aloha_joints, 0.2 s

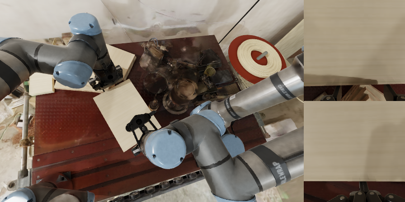R joints 11 -64 -135 -70 83 81, 109 -51 155, 12 4 -99, 34 -94 0, 0. L joints -111 -96 -109 -71 85 139, 385 49 147, -12 -4 -99, -34 94 0, 67. Camera 83 -1 748, 30 -19 -93, -24 -96 12
[-1.940, -1.678, -1.901, -1.231, 1.490, 2.425, 0.76, 0.189, -1.117, -2.357, -1.220, 1.452, 1.406, 0.00]

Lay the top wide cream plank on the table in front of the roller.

[-1.972, -1.653, -1.955, -1.203, 1.489, 2.428, 0.76, 0.263, -1.120, -2.379, -1.206, 1.439, 1.513, 0.00]
